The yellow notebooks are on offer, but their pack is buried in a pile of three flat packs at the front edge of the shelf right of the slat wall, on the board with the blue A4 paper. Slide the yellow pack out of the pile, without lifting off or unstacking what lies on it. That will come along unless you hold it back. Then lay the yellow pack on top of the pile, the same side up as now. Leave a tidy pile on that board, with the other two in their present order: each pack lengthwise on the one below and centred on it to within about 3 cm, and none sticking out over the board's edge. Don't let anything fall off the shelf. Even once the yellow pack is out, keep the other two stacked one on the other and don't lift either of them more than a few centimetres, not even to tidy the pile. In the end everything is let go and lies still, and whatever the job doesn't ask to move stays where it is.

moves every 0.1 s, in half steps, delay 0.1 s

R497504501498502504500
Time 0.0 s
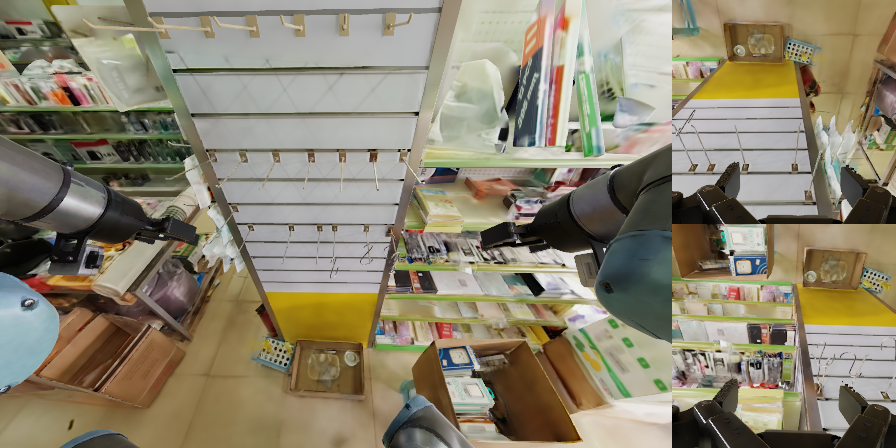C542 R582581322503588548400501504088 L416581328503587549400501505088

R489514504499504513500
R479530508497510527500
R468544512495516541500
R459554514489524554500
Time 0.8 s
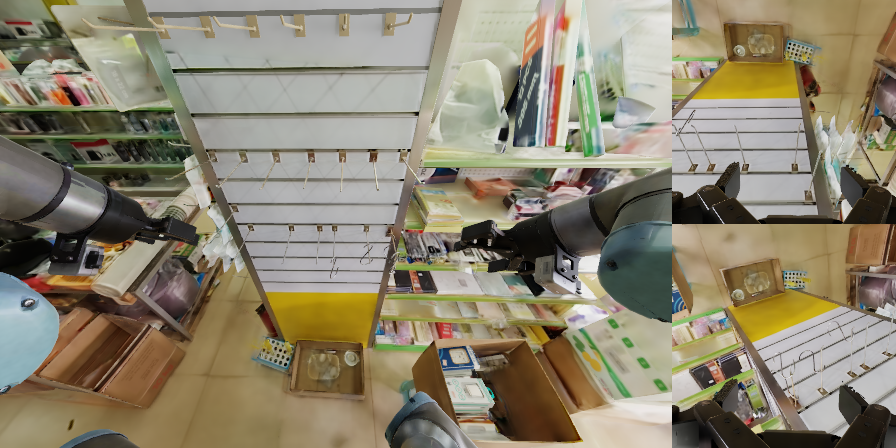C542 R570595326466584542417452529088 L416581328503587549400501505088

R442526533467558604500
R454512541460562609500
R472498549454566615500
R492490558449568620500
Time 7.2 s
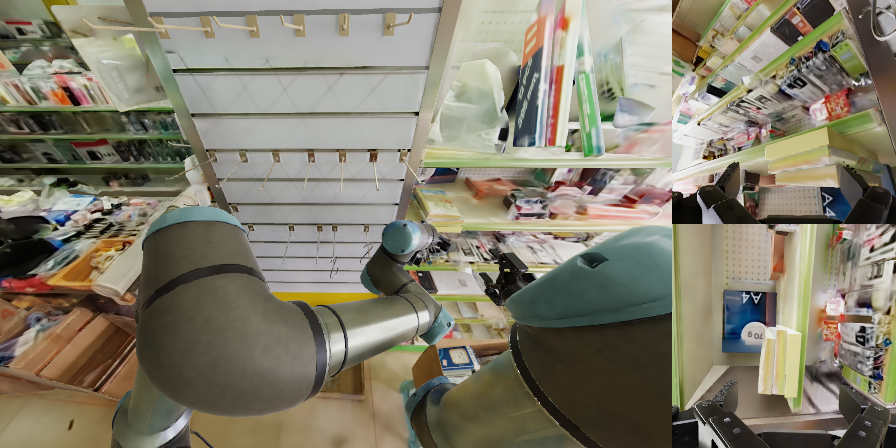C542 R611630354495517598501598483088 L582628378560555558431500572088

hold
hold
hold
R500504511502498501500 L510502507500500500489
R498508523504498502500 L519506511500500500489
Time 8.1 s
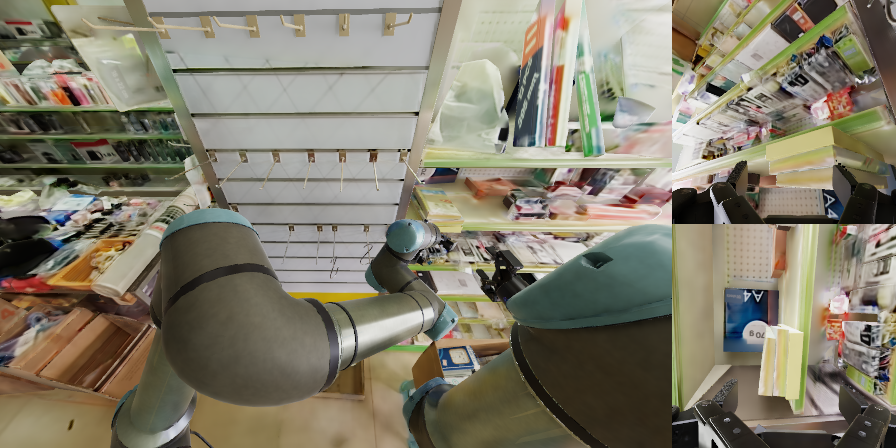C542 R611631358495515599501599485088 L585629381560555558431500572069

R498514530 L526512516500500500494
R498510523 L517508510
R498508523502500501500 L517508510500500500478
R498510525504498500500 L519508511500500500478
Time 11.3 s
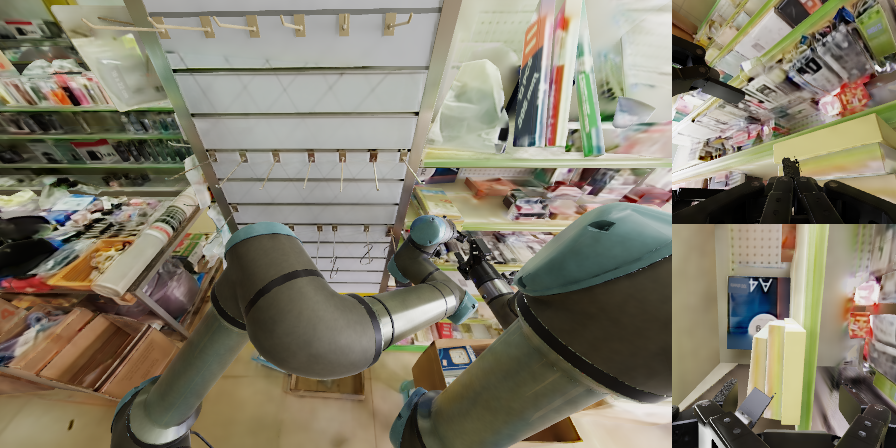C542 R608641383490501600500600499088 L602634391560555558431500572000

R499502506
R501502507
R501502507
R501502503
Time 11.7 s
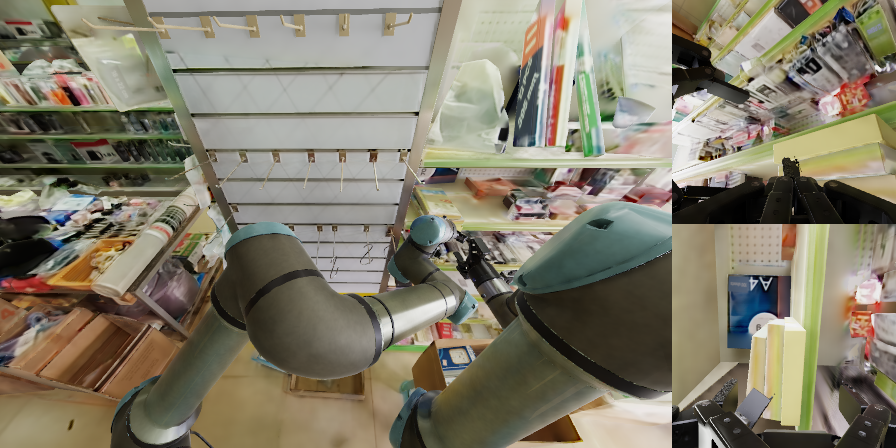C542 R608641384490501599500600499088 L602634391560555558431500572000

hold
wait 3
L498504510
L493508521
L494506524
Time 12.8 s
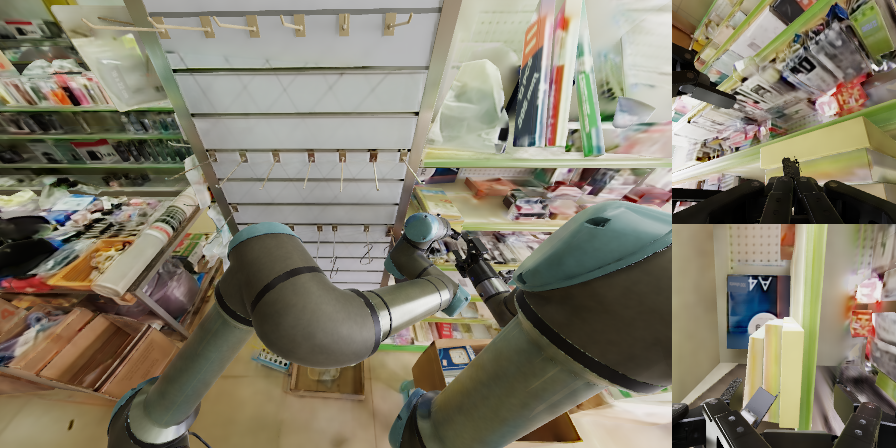C542 R608642385490500599499600500080 L600636396561555558431500573000

R493500521501500498491 L496502520
R491504525500502500491 L498500519
R491502525500502500491 L496500518
R492502523500500500489 L499500517
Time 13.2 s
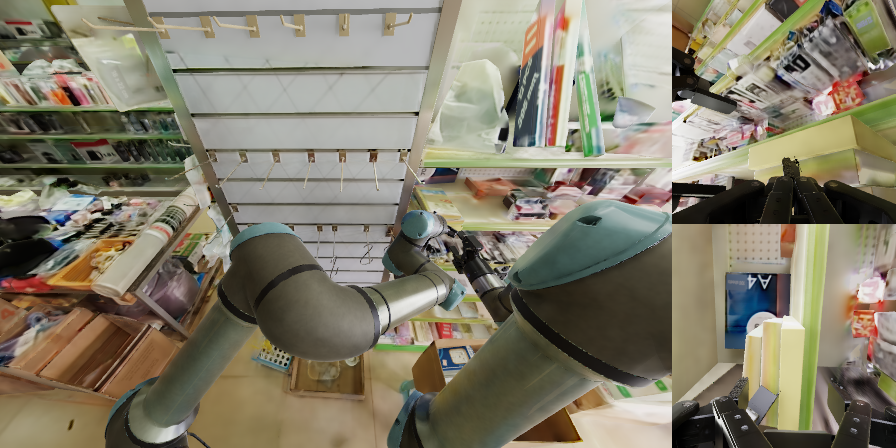C542 R606642389490500600500600500071 L600637400561554558431500573000

R491502526500500500490 L499498517
R491502525500500500490 L502498516
R491502525500500500489 L500498520
R491502525501500498490 L499500528
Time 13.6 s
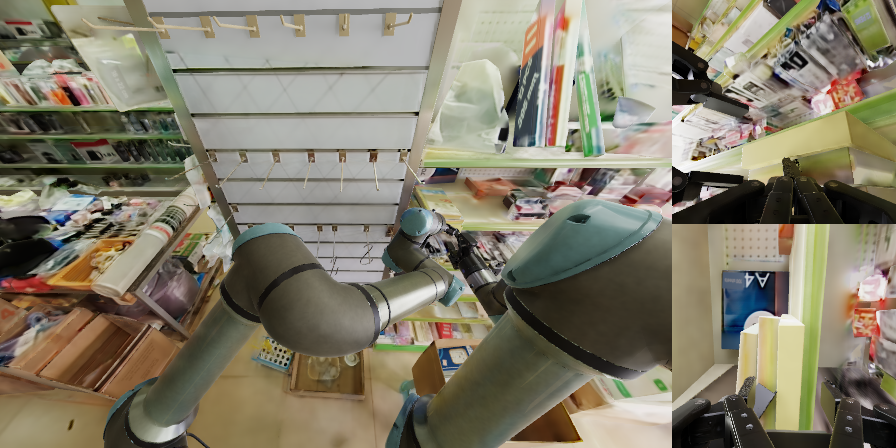C542 R605643393491501600500600499061 L600637402561554558431500573000

R491502525500500500490 L499498528
R492502523500502500495 L499500528500498500500
R494500524500500500495 L498500530
R493500525 L497500531500496500500
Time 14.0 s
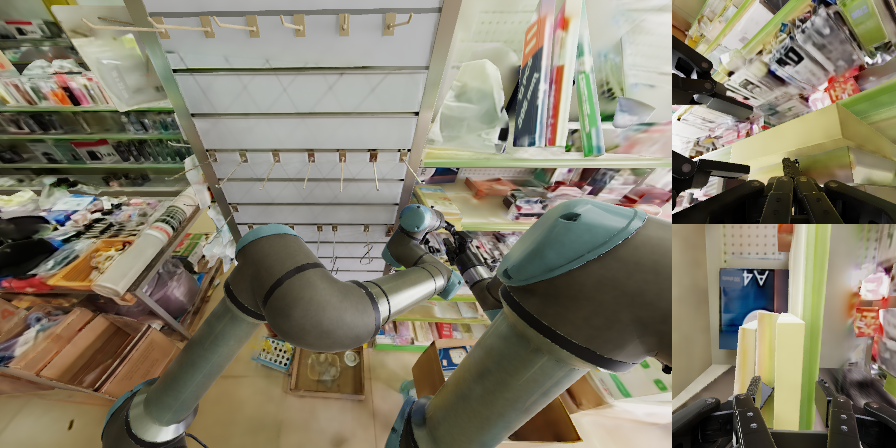C542 R604643397491501600500600499049 L600637407561554558431500573000

R496500524 L498500530
R497500523 L499500526
R497500521 L499500528
R496498518 L498500523500498500500
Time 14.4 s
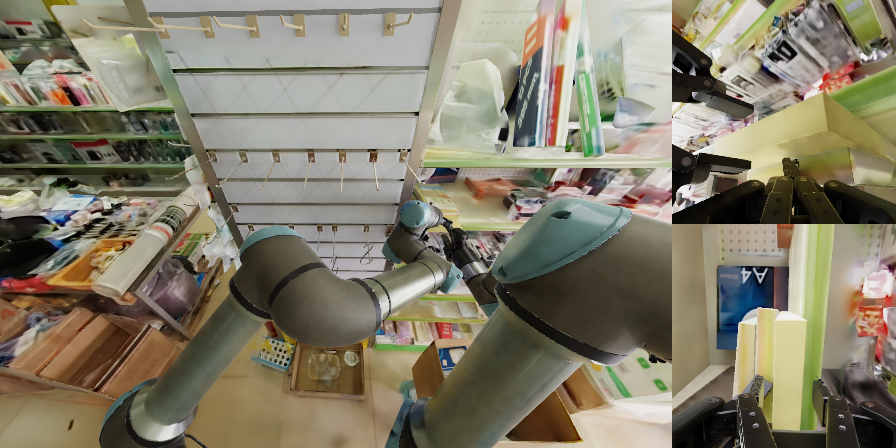C542 R603643402491501600500600499046 L600637412560555559430500572000

R497498516 L497500521
R497498516 L498500519
R498500514 L496500520500498500500
R498500514 L496500518
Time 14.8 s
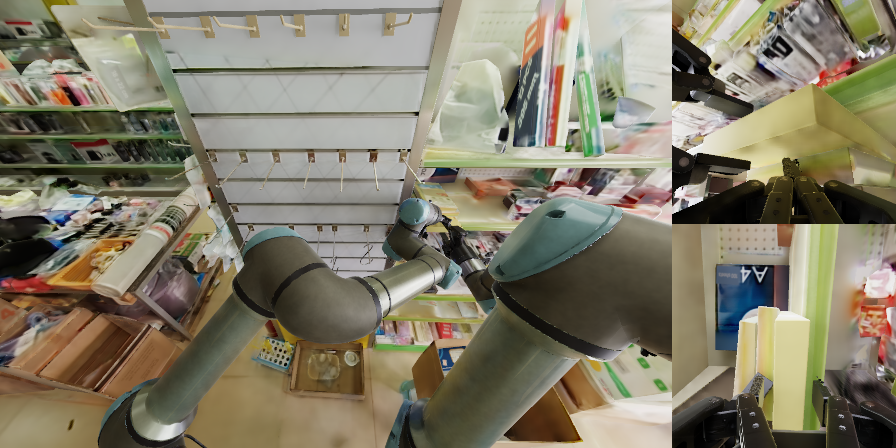C542 R603643404491501600500600499046 L600637415559555559430500571000

R499498513 L497500516
R497498512 L497500516500498500500
R497498507 L497500512
R499500508 L497498512
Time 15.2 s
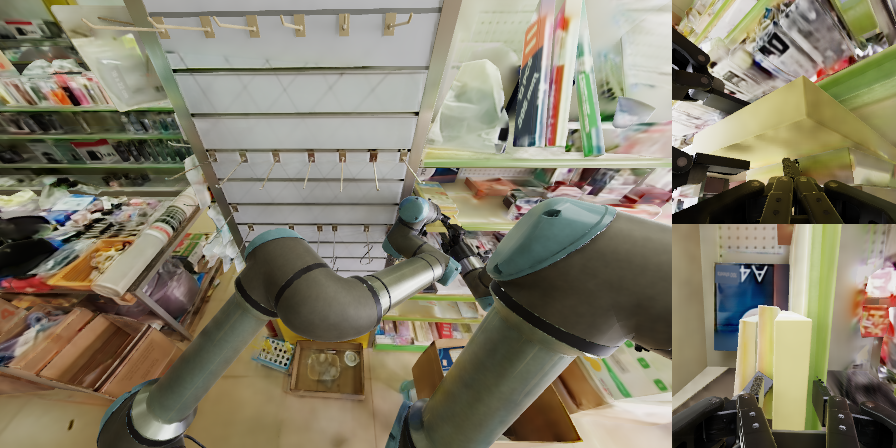C542 R603643406491501600500600499046 L600638417559555559429500571000

R499500508 L497498512
R498500510 L497500512
R499498508 L498500510
R499498508 L498500510500498500500
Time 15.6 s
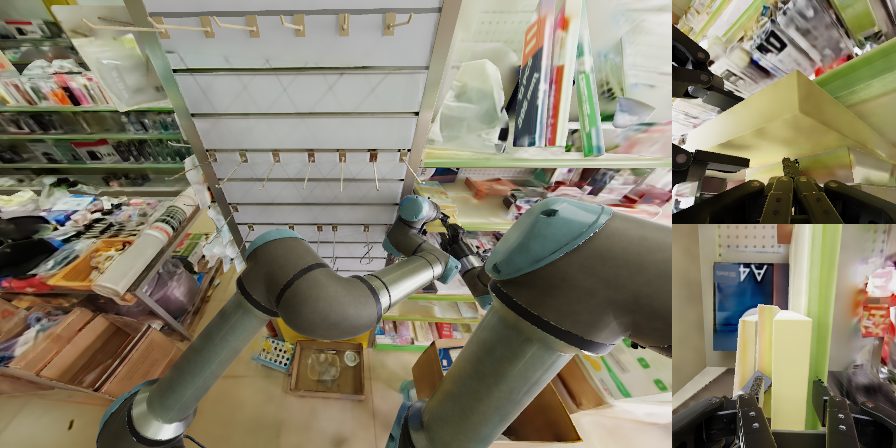C542 R603644408491501600500600499046 L600637419559555560429500570000

R499498506 L498500510
R498500505 L498500510
R498498505 L499500508
R497498507 L496498509
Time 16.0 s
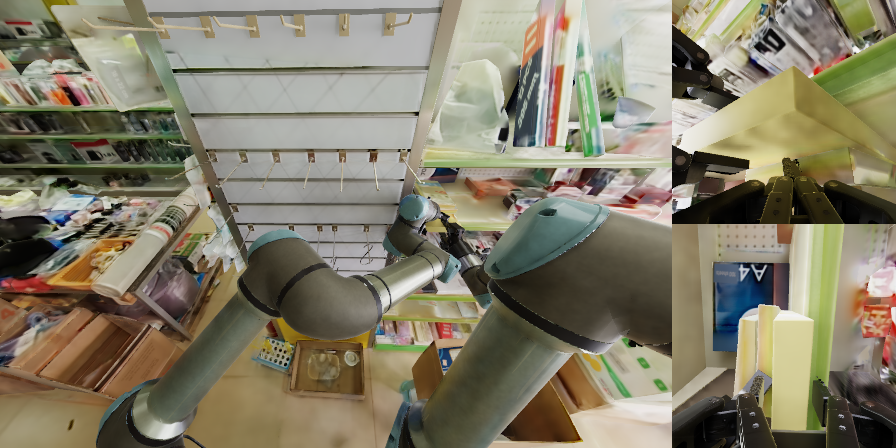C542 R603644408491501600500600499046 L600638420558555560429500570000

R499498508 L497500507
R499500506 L496500509
R498500504 L499500508
R498498504500500500494 L498500505
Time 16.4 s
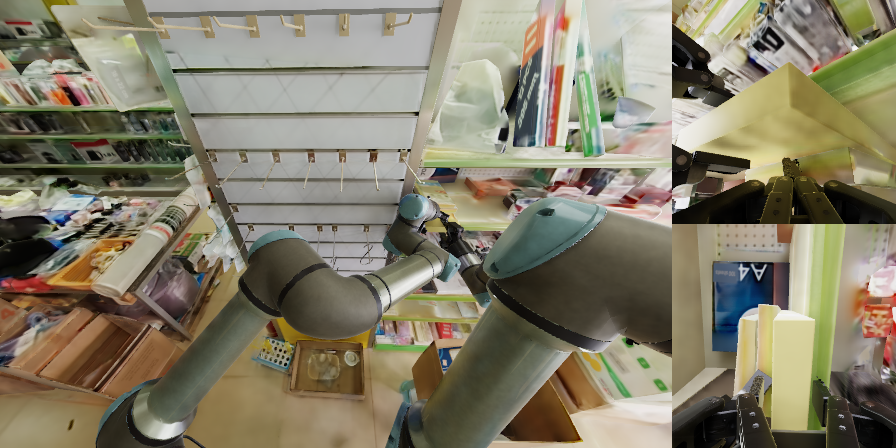C542 R602644409491501600500600499046 L600638421558555560429500570000

R498498505500500500494
R499498508500500500494
R499500506 L497498503
R500500504500500500460
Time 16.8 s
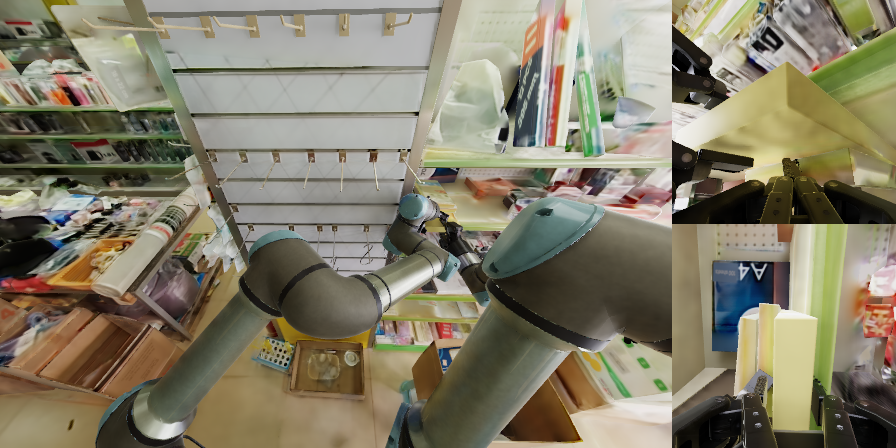C542 R602643410491501600500600499040 L600638421558555560428500570000

R499500502500500500460
R500500500500500500461
R500500500503500499472
R500500500503500499472
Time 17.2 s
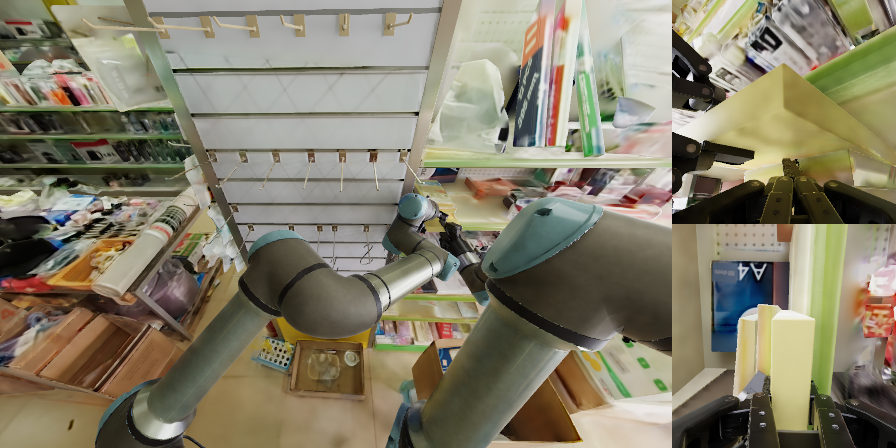C542 R602643411491501600500600499029 L600638421558555560428500570000

R500500500500500500472
hold
hold
hold
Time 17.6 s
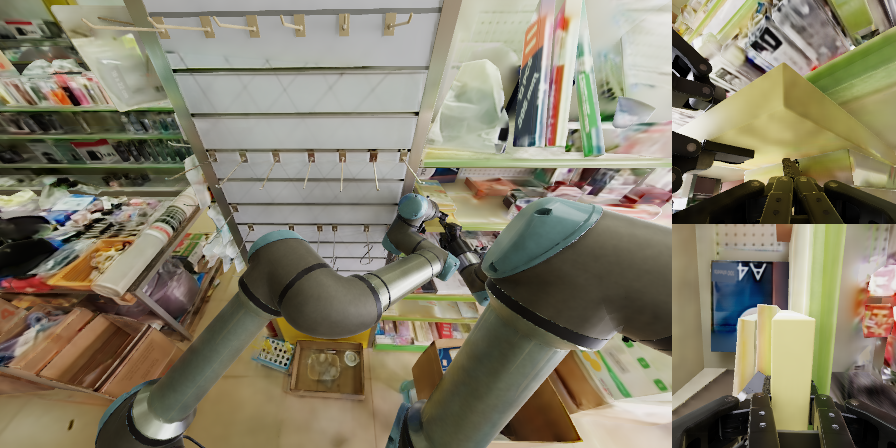C542 R602644411491501600499600499029 L600638421558555560428500570000

hold
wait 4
R499498497
R501496494
R500496489
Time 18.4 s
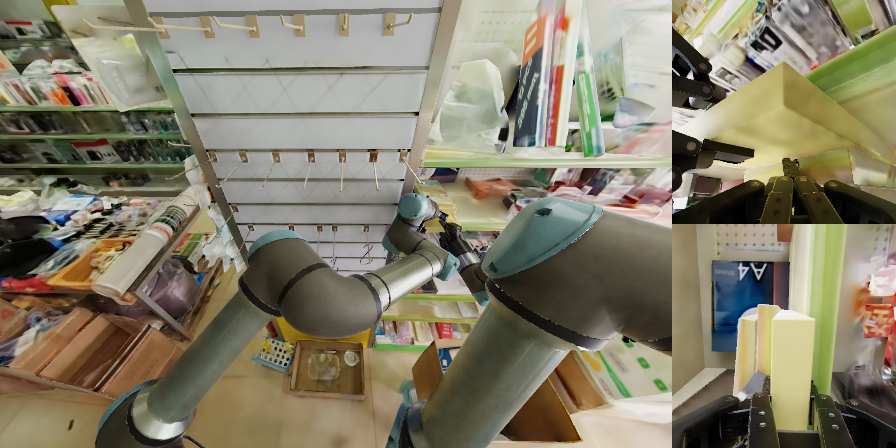C542 R602643410491501600500600499029 L600637421558555560428500570000

R501496487
R500498485
R501498483
R500500480
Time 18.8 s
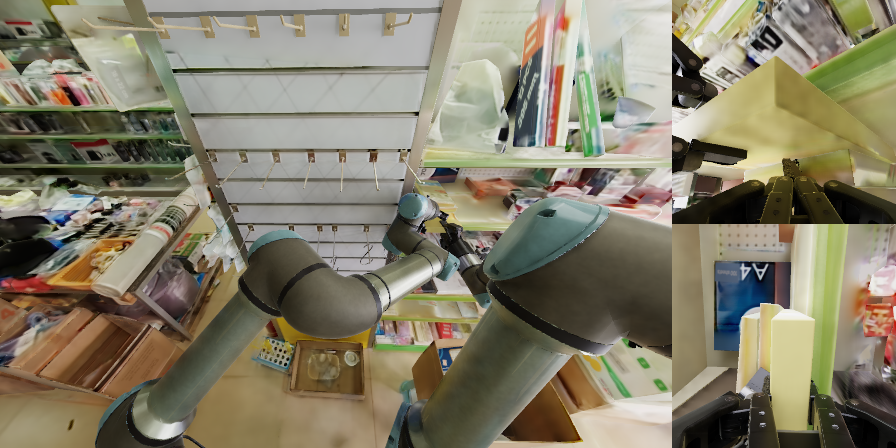C542 R602643408491500600500600499029 L600637421558555560428500570000

R502500481
R500502480 L500498500
R501502478 L500496500
R500502476 L500492500
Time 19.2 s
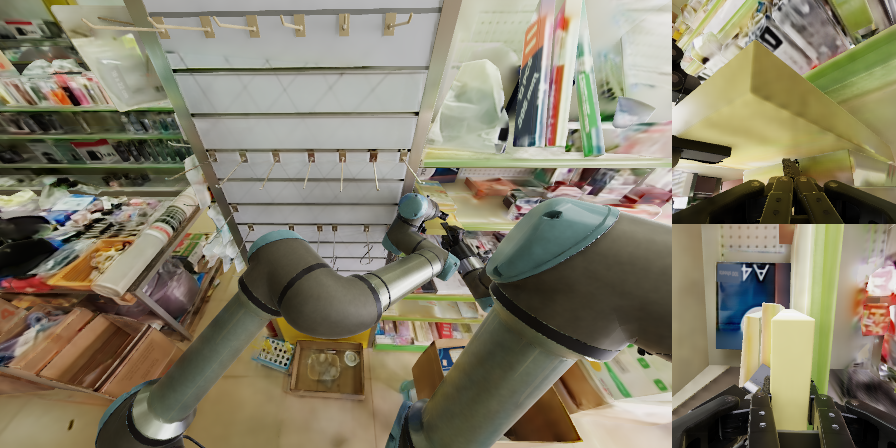C542 R602643405491500600500600499029 L600637421558555560428500570000

R502500477 L500486500
R502500477 L502484501
R502500477 L502482501
R501502474 L500484500
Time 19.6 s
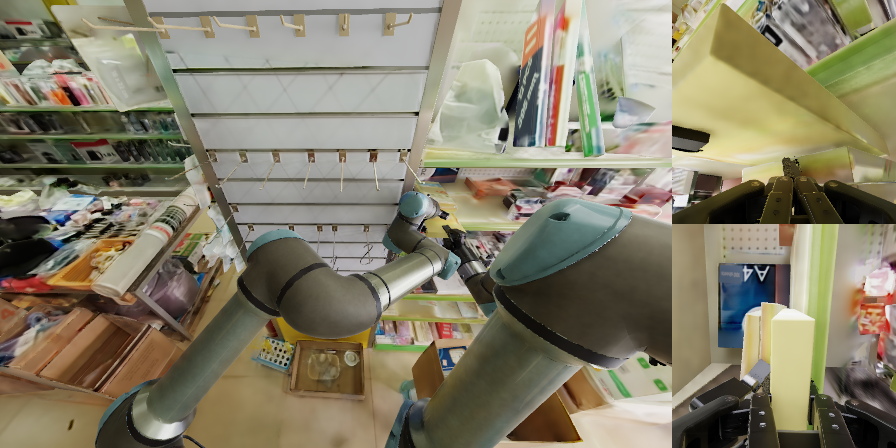C542 R602642401491500600500600499029 L600636421558555560428500570000

R500502471 L500486500
R500502470 L500492500
R500500470
R501500472
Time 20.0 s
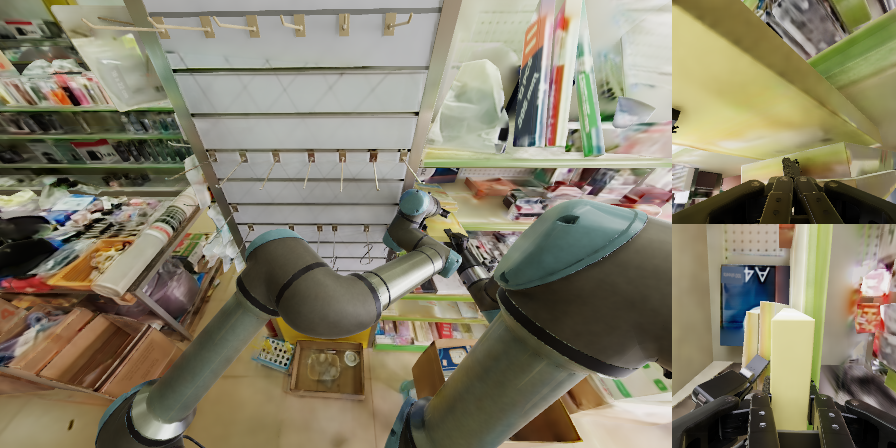C542 R601643395491500600500600499029 L600634421558555560428500570000

R500500471 L500502500
R500502470 L500504500
R500502471 L500506500
R501502472 L500508500
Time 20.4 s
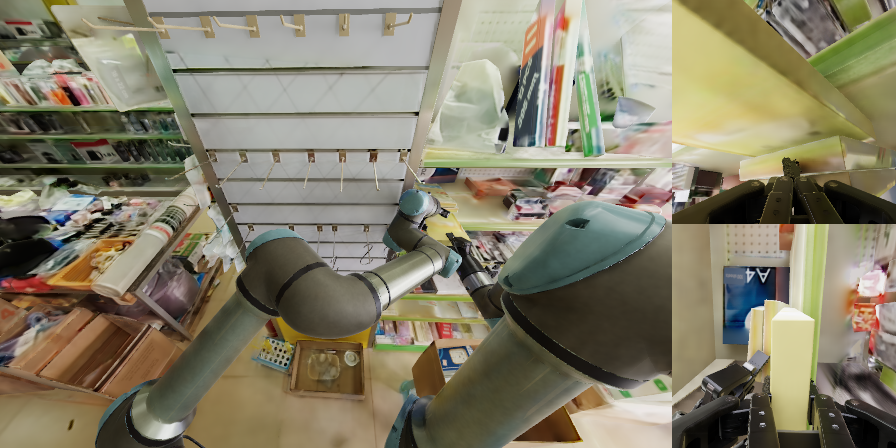C542 R601642390491500600500600499029 L600634421558555560428500570000

R500500470 L500512500
R502500470 L500512500
R500500470 L500512500
R502502470 L500512500
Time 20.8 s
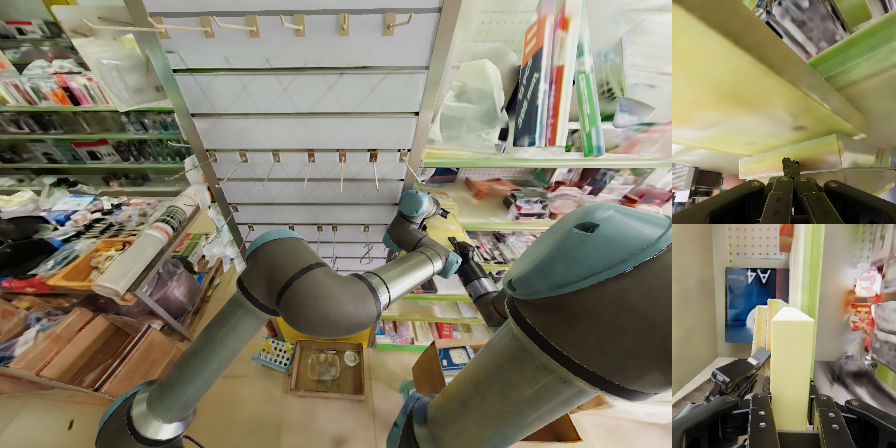C542 R601642385491500600500600499029 L600634421559554560428500570000

R500500500 L500500500
L500500500
R499500517
hold
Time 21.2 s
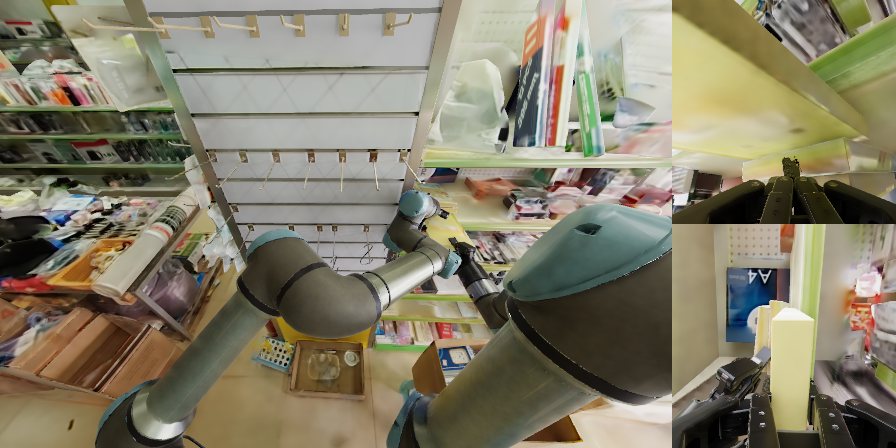C542 R601642384491500600500600500029 L600635421558555560428500570000

hold
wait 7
R501498498 L500496500
R499498497 L500494500
R500498491 L500494500
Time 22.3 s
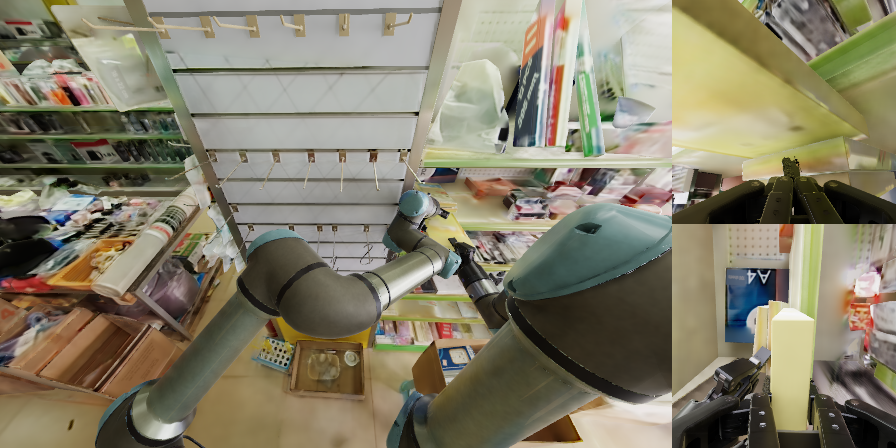C542 R601642384491501600500600499029 L600635421558555560428500570000

R499500487
R500500480
R498498479
R498498475
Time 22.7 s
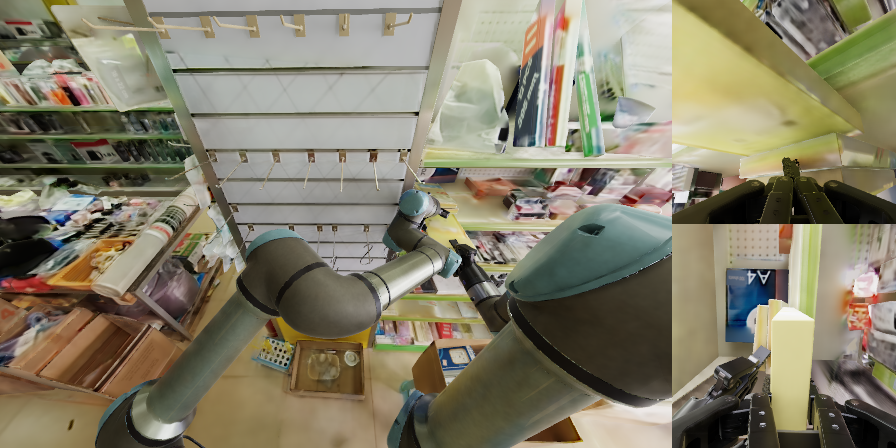C542 R601643382491501600499600499029 L600634421558555560428500570000

R497498472
R499498469
R499498467
R499498467
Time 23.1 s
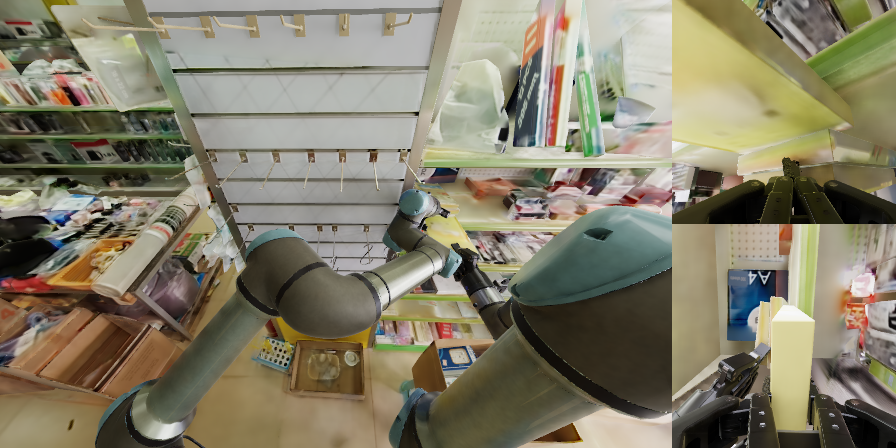C542 R601643377491501600499600499029 L600634421558555560428500570000

R499498469
R498498479 L499498488
R500496491 L494496478
R500496500 L494490469
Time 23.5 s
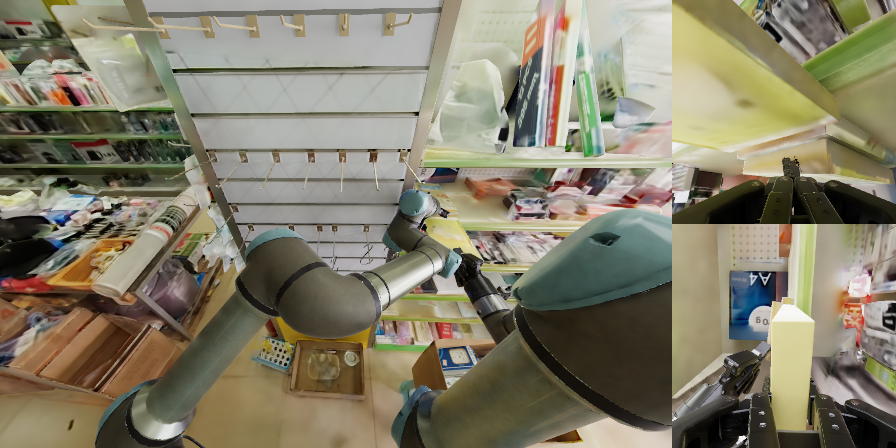C542 R601642372491501600499600499029 L600634420558555560428500570000

R500496500 L496490474
R500492500 L497488472
R500488500 L497488472
R500486500 L495488467
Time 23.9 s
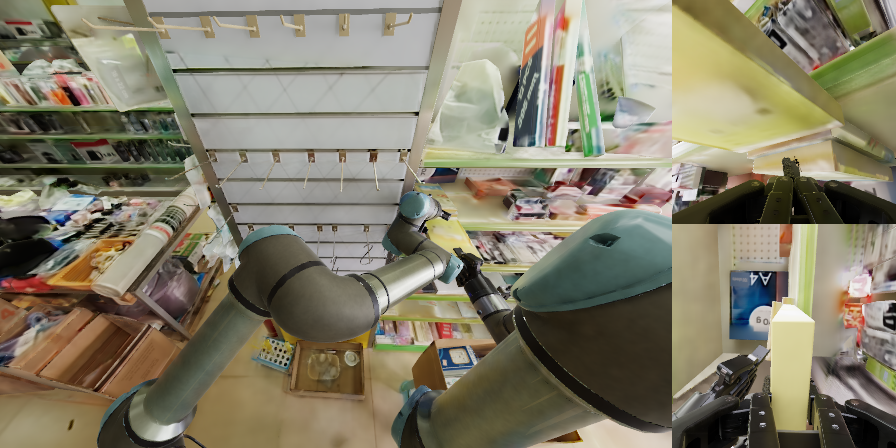C542 R601642372491501600499600499029 L598633416558555560428499570000

R500488500 L496488470
R500488500 L494488469
R500488500 L494488469
R500488500 L490490467
